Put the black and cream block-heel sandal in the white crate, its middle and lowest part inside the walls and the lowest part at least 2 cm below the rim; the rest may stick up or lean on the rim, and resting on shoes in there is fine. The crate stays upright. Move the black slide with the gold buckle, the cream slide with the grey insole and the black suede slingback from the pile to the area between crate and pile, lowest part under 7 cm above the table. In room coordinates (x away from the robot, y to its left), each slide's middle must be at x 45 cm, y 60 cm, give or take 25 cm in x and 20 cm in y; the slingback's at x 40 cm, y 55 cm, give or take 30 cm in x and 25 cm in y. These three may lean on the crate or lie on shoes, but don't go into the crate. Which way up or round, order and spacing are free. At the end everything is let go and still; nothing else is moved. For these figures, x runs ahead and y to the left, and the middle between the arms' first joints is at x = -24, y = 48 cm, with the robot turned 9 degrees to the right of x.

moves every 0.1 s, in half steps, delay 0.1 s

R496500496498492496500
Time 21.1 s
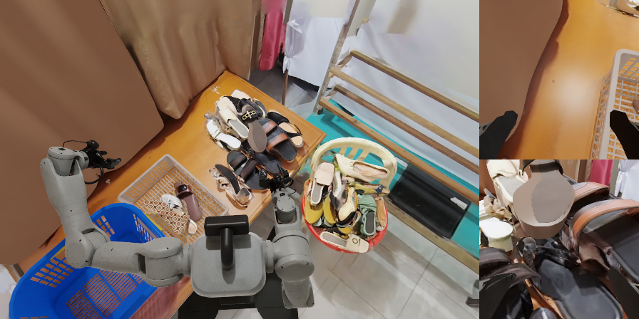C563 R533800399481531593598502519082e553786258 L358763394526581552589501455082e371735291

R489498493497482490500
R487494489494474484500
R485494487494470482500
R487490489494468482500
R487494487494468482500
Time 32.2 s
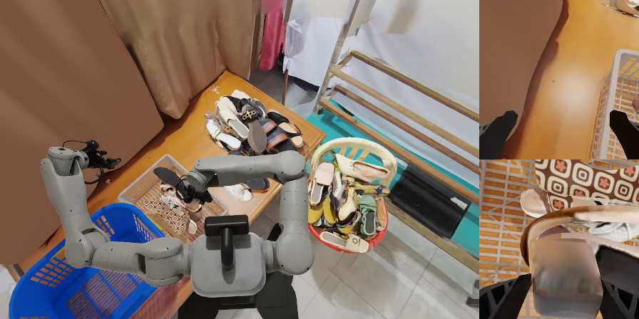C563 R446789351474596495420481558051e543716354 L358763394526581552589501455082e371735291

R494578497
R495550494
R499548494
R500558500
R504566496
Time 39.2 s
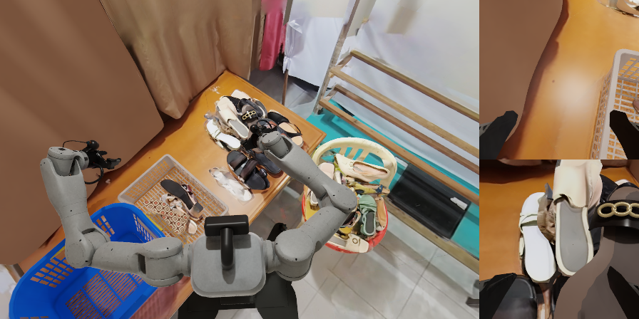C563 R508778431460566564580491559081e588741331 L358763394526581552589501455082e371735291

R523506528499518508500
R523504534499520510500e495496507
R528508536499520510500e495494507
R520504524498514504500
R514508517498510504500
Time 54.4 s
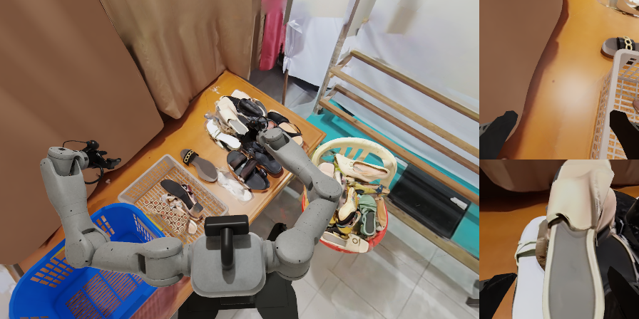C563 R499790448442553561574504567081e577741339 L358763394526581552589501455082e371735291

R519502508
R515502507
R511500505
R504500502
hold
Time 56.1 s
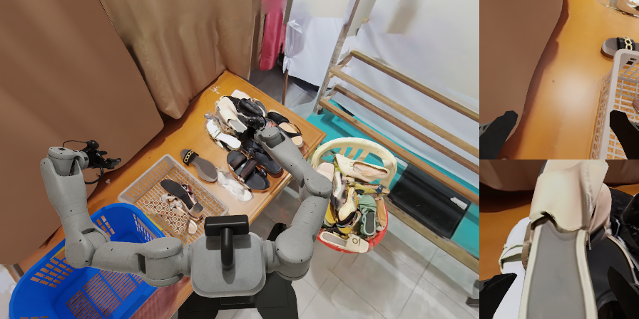C563 R497796455443552564576503565081e570743343 L358763394526581552589501455082e371735291

R487514513
R487510511
R487508511
R487508509
R489508509
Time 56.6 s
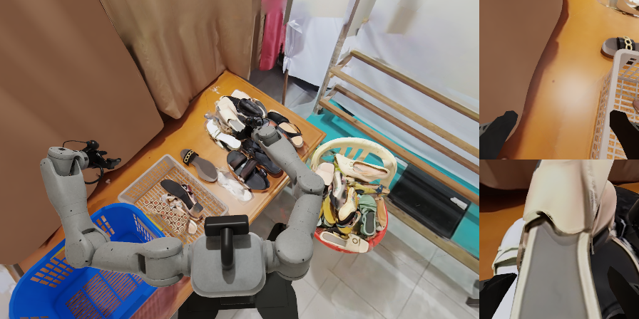C563 R494799458444553564576503565081e563744346 L358763394526581552589501455082e371735291

R489508509
R491506507
R492502503
hold
R496500498
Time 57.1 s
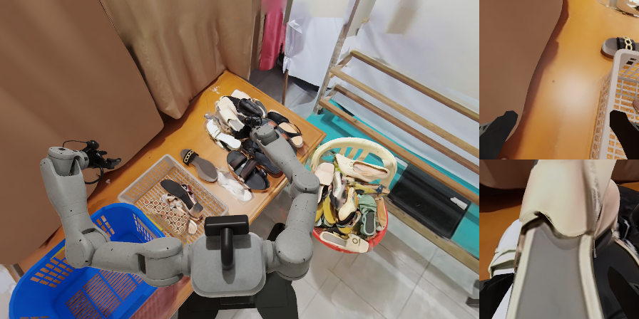C563 R492800460444553564576503565081e560745347 L358763394526581552589501455082e371735291

hold
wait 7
R500500500500502500460
R500500500500502500460
R500500500498500500460
R504500502498500500460
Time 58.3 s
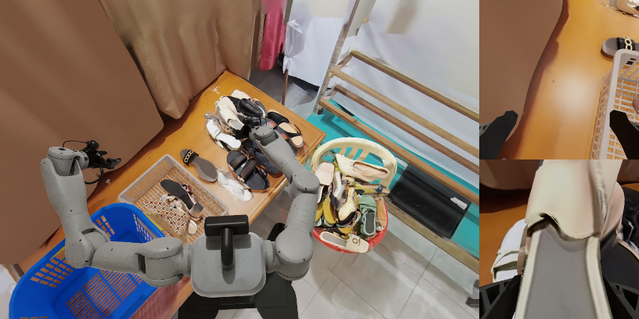C563 R491800459443552564576504565057e560745347 L358763394526581552589501455082e371735291

R504500504500502500460
R504500502500502500460
hold
hold
hold
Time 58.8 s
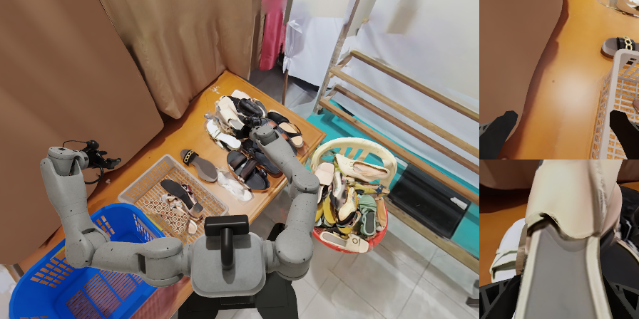C563 R492800460444553564576504564057e560745347 L358763394526581552589501455082e371735291

hold
R497472494
R495446490
R476426484
R463428473
R470456479
R485480495
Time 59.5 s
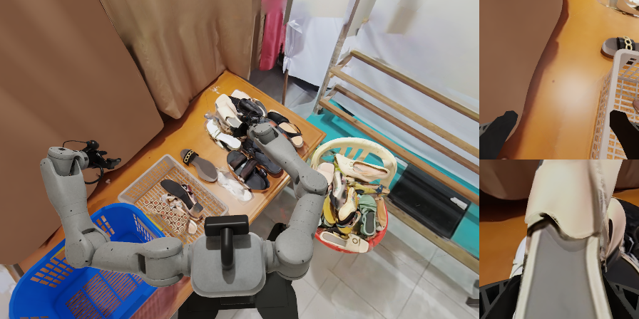C563 R489790455444554563577504564057e566742346 L358763394526581552589501455082e371735291

R500494502
R500496502
R498494502
R498494502
R498496502
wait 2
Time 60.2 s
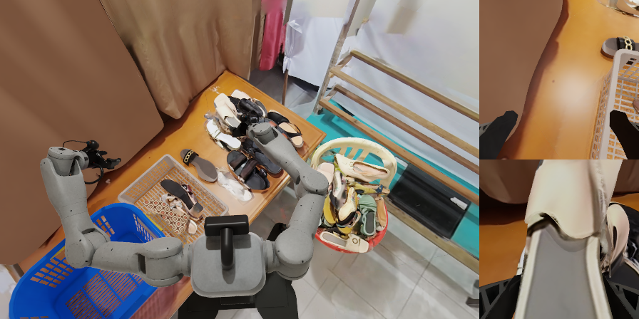C563 R488788455444553563576504564057e566741346 L358763394526581552589501455082e371735291

hold
R476500480498496496490
R456504460493496495490
R439504448489494493490
R438508446489492493490
R443504449489492495490
R445510453489494495490
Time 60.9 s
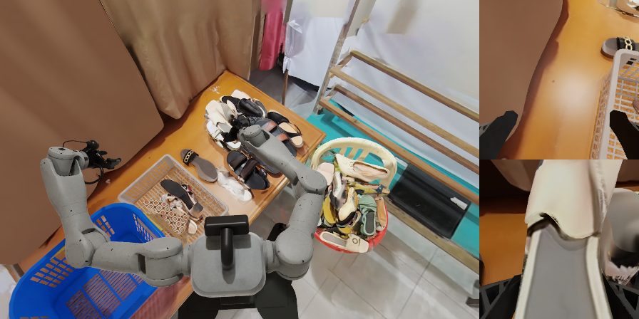C563 R477790445445560557574505567057e564742346 L358763394526581552589501455082e371735291

R443514453489494493490
R441516451487494493490
R446532461487494493490e459514508
R449546471487492491490e451514509
R455556476485494491490
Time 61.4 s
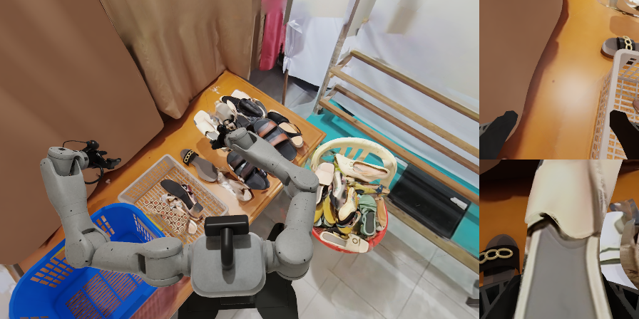C563 R463794435446569548571507570057e556743348 L358763394526581552589501455082e371735291

R467562489489496491490
R478572498489496493490
R484574504489496493490
R490576505491498493490
R496570504495498494490
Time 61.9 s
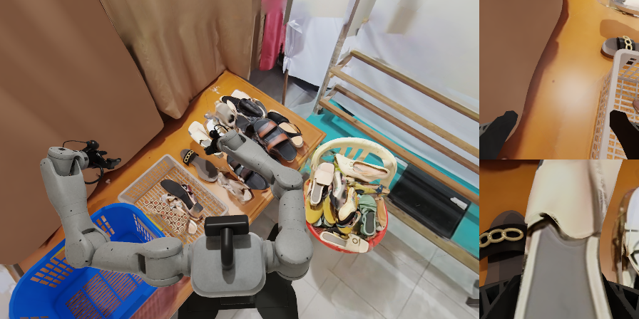C563 R455810433448576539568510572057e543745350 L358763394526581552589501455082e371735291

R500564502
R502552500
R500542498
R502534498
R504530498
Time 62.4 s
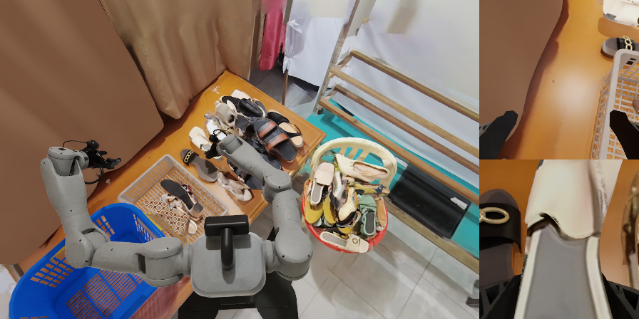C563 R455822434449578537568510573057e534747349 L358763394526581552589501455082e371735291

R504526498
R502522498
R500520496
R500520496
R502520498
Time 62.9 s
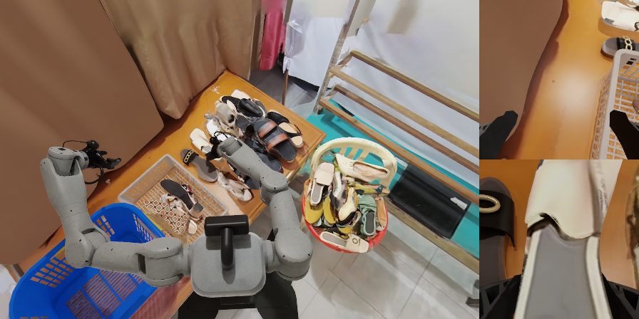C563 R455827434449578537568510573057e531749348 L358763394526581552589501455082e371735291

R502516498
R502510498
R502506496
R500504496
R502504498
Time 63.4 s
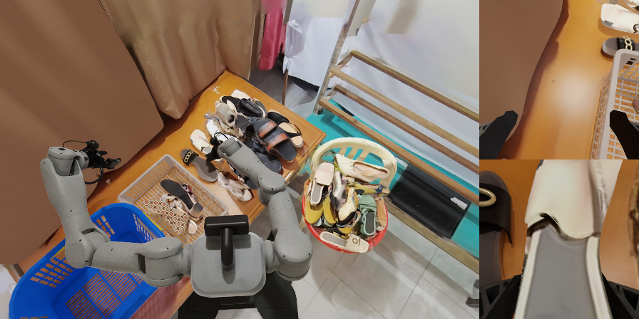C563 R455829434449578537568510573057e530749348 L358763394526581552589501455082e371735291

R502504498
R502504498
hold
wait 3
R500500500498500500526
R500500500498500500526
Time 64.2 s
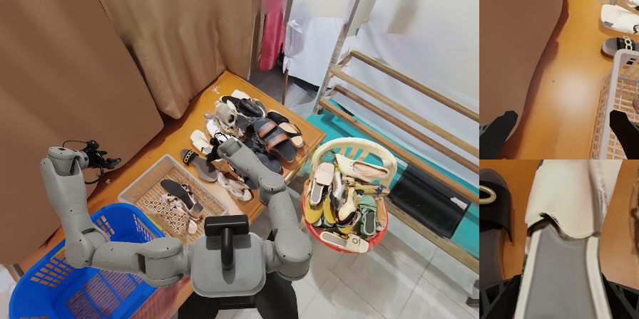C563 R455829434449578537568510573058e530749347 L358763394526581552589501455082e371735291

R500498502500500500522
R502500500500500500504
hold
hold
hold
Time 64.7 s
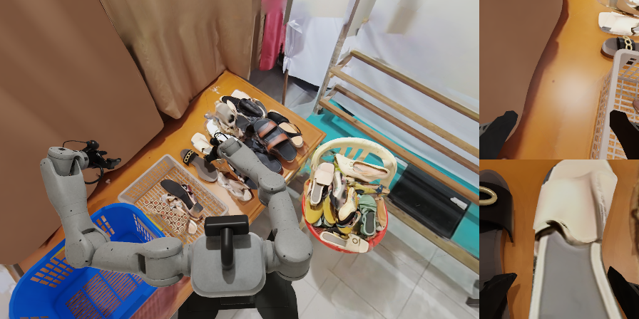C563 R455829434449578537568510573081e531749348 L358763394526581552589501455082e371735291

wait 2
R507472493
R517442486
R523408486502498500500
R524394480
R543394484506490495500
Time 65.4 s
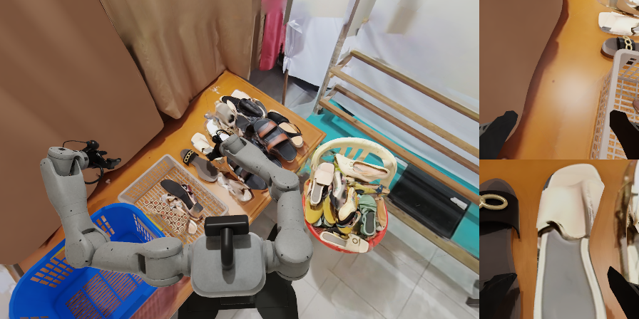C563 R459820432451579536569510572081e542747349 L358763394526581552589501455082e371735291

R559404486507486489500
R576416493508482483500
R584426494508480481500
R580444500506482481500
R568456501506484483500
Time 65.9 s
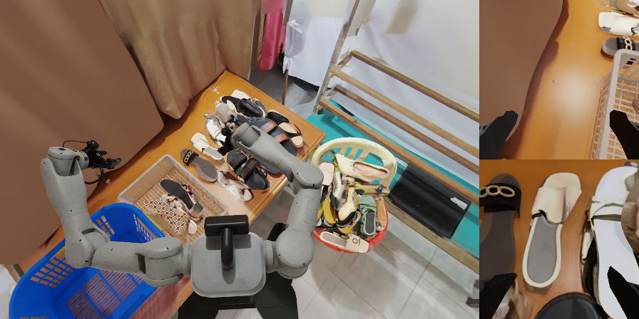C563 R478797428456583534558498581081e562733349 L358763394526581552589501455082e371735291

R564464500507484485500
R540476500503492492500
R542480502503492490500e518452496
R556482499505486485500e519444492
R577474507508484483500
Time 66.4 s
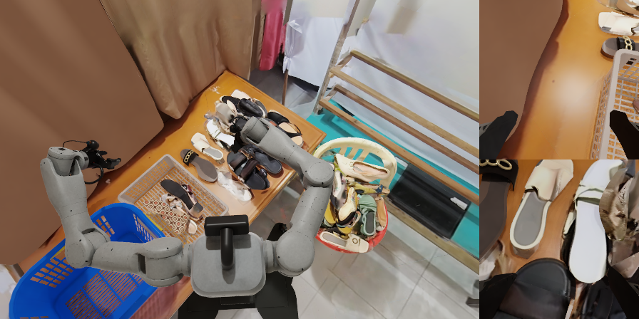C563 R491790428461587531548490587081e569722348 L358763394526581552589501455082e371735291

R545484504503490490500
R542488502503490490500
R559490502505486485500
R577486505506486483500
R545490504503492490500
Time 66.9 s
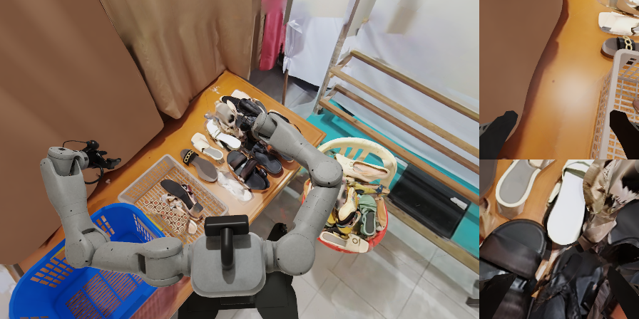C563 R507787429469590531535481592081e574713345 L358763394526581552589501455082e371735291

R545494504503490490500
R559498504505484485500
R577496507506486483500
R549496503503492492500
R547498504503490492500
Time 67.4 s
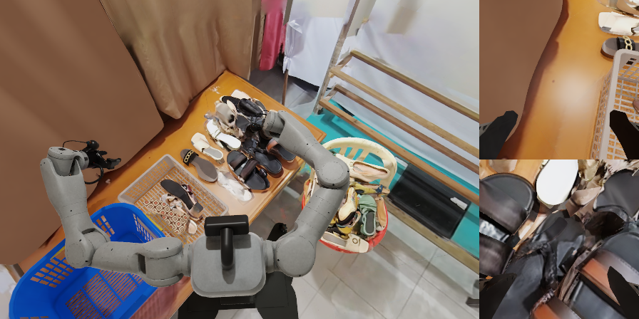C563 R521786430476592531523475594081e577709342 L358763394526581552589501455082e371735291

R561500504505486485500
R577498507504486483500
R545498504503490490500
R549498505503492490500
R561500504505486485500
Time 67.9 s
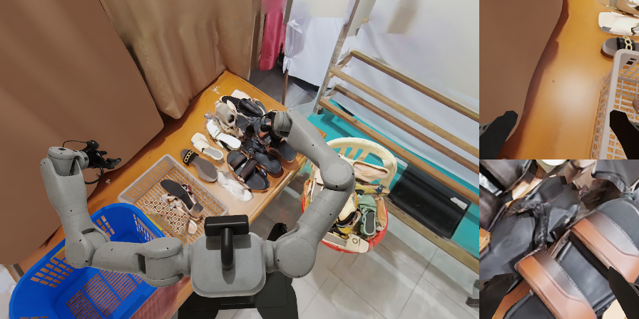C563 R534785430482593531511470595081e580707340 L358763394526581552589501455082e371735291

R577498507504486483500
R547498504503490492500e513506491
R547500506503490492500e515510490
R557506505503486488500
R573506507504486483500
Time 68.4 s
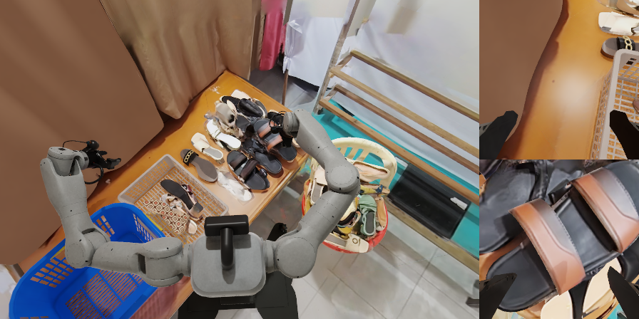C563 R549786432489594533495467594081e584706337 L358763394526581552589501455082e371735291

R547504504503492490500
R545512508503490490500
R551520511505486487500
R557524509503488488500
R545520506501490490500
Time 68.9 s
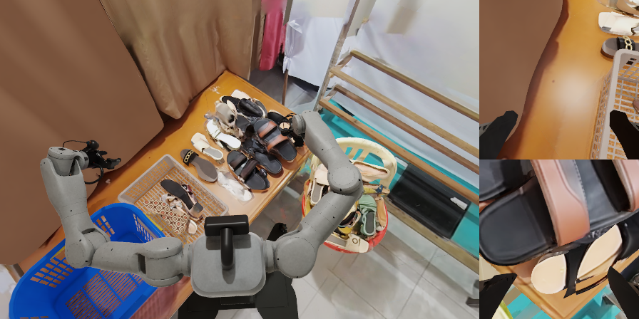C563 R563789434496593535480465591081e585707336 L358763394526581552589501455082e371735291

R533518507503492492500
R525518508503494494500
R520516504501496494500
R518512504499496494500
R512510503500494496500
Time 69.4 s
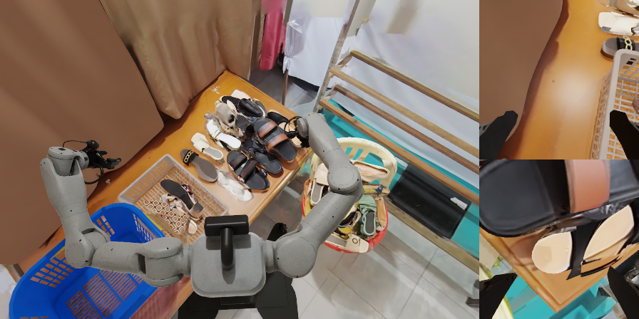C563 R571792435501593537473465589081e586709336 L358763394526581552589501455082e371735291

R510510503e502512500
R510510503502496498500
R510510503502496498500
R508506503
R504504502
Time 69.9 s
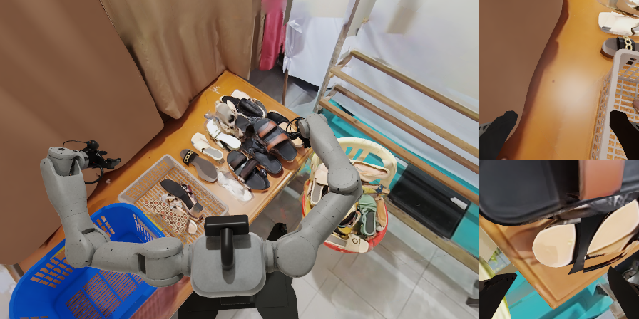C563 R574794436502593538469465588081e586710336 L358763394526581552589501455082e371735291

hold
hold
hold
R499520508500494498500
R500538516500490498500
R502550516498492500500
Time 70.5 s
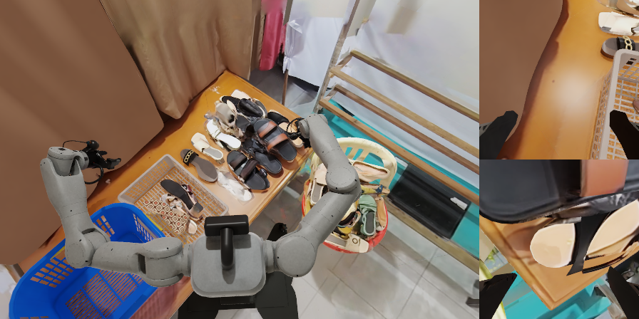C563 R574797438501592538466464587081e585712337 L358763394526581552589501455082e371735291

R504546516
R503538514
R499528512
R499522510
R499518508
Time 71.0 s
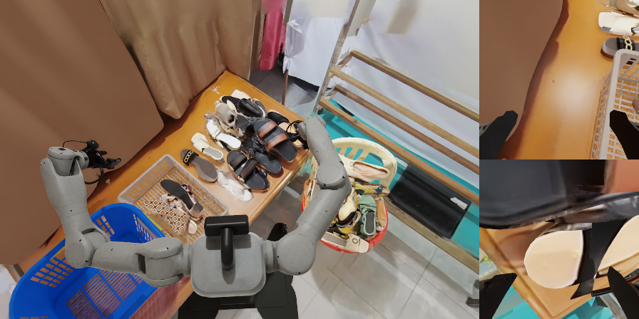C563 R575807441500593537464465586081e580718342 L358763394526581552589501455082e371735291

R499514506
R499514506
R499514506
R499514506
R499510506
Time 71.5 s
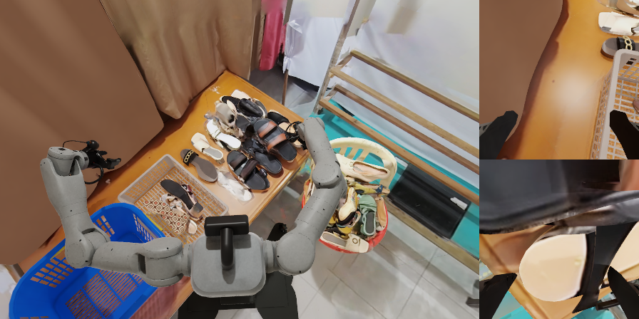C563 R575811443500593537464465586081e577721344 L358763394526581552589501455082e371735291

R498506504
hold
hold
R496498500
R496498500
hold
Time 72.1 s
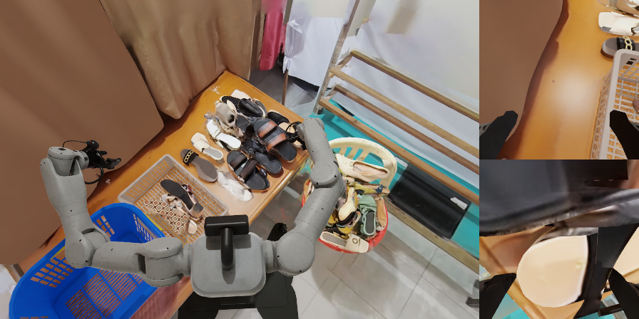C563 R575812443500593537464465587081e576722344 L358763394526581552589501455082e371735291

hold
hold
R500500500502498500460
R500500500502498500460
R504500498500500498460
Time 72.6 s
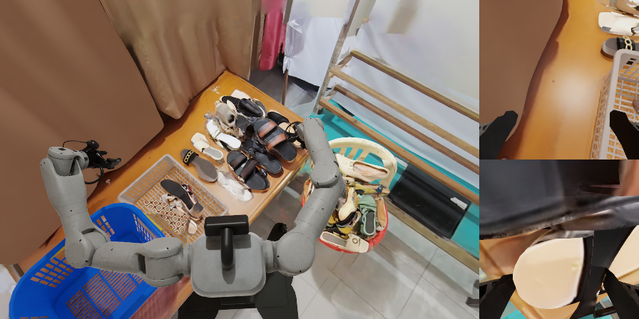C563 R574811443500592538463464586071e576722344 L358763394526581552589501455082e371735291

R502500500500500498460
R502500500500500500460
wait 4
R509490505
R515480511
R517472514500502500490
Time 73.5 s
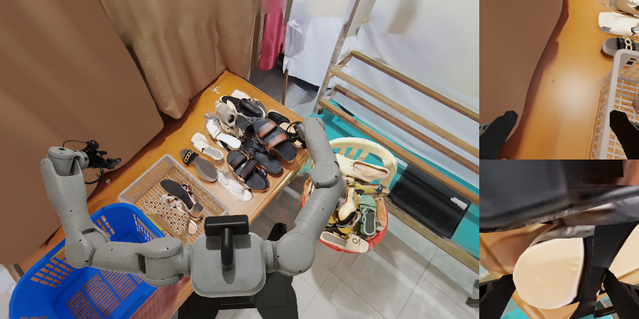C563 R576811443500593538463465586071e576721344 L358763394526581552589501455082e371735291

R513466515
R511446509
R510428503
R511404491
R508390479
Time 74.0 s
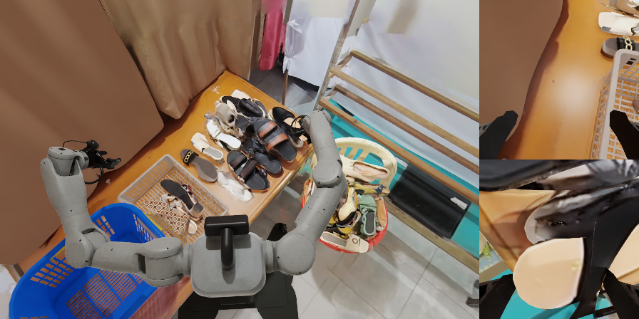C563 R581799444501593537464466587071e578717343 L358763394526581552589501455082e371735291

R505394473
R501408470
R496448482
R494478499e507502493
R494498501e502510502
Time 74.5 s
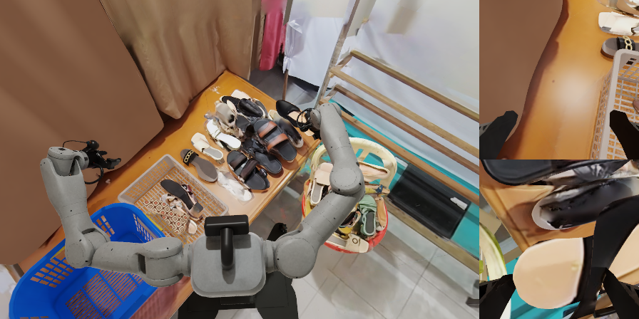C563 R583780438501593537464465586071e586706335 L358763394526581552589501455082e371735291

R494498501
R496498500
R496496502
R496496502
R498496502
hold
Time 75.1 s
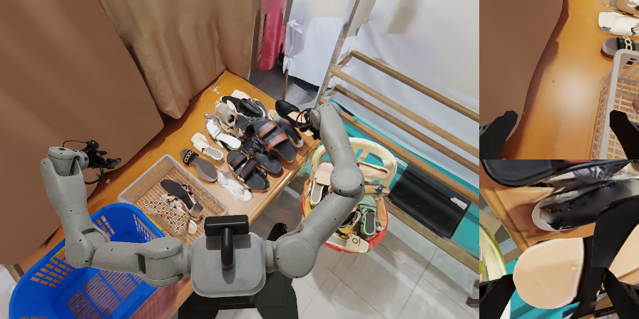C563 R582780438500593538464465586071e587707334 L358763394526581552589501455082e371735291

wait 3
R478502480496498500490
R456504460492494503490
R441504451492490505490
R443504451492492505490
R445504451492492505490
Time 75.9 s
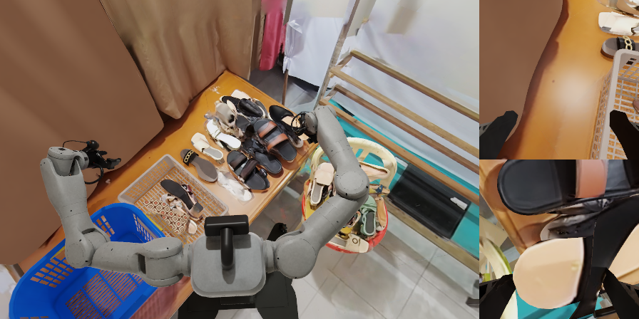C563 R574780431497594533461468586071e590706332 L358763394526581552589501455082e371735291

R445504451492492505490
R443504451492492505490
R441504451492490505490
R443504449492490505490e513510487
R445504449492492505490e513512489
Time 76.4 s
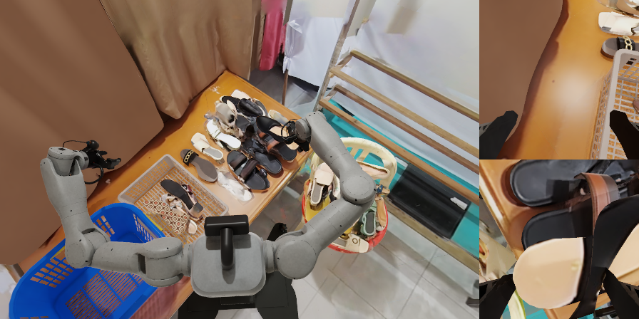C563 R560781418491596526456472586071e593705328 L358763394526581552589501455082e371735291

R441506449493492507490
R443506449492492505490
R445508449492492505490
R443506449492492505490
R445510449490490505490
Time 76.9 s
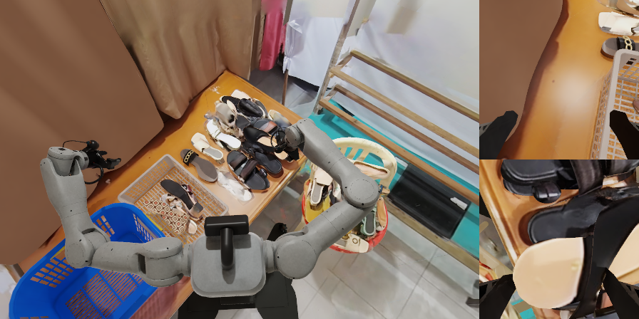C563 R545782406485597519452476584071e595706326 L358763394526581552589501455082e371735291

R445512449490490505490
R447516449492492505490
R447520447492490505490
R447524447490490505490
R449526449490492505490
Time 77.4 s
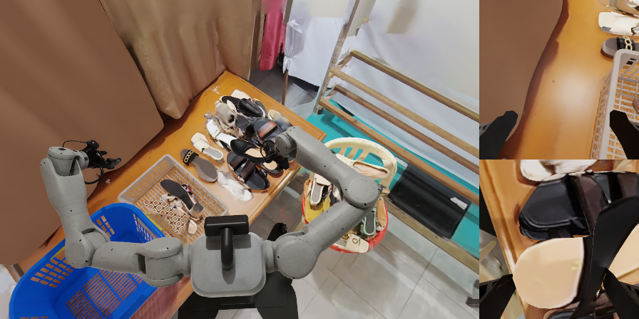C563 R532786393480597511447480582071e595707326 L358763394526581552589501455082e371735291

R449530449490490505490e497522510
R451534449490490505490e497524510
R451536449490490505490
R455540450490490505490
R457544450490490505490
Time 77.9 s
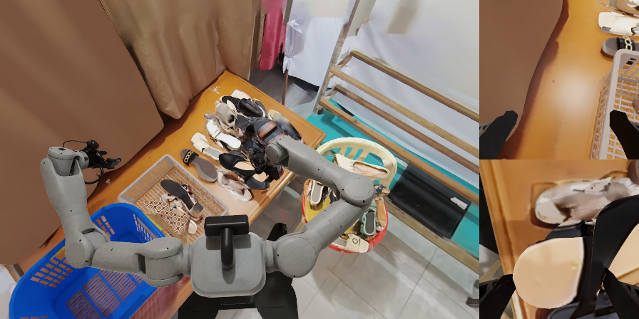C563 R520793382475597501441483579071e593711329 L358763394526581552589501455082e371735291

R459548450490492505490
R461550450490492505490
R463554451490492505490
R463554453490490503490
R472562461490492503490
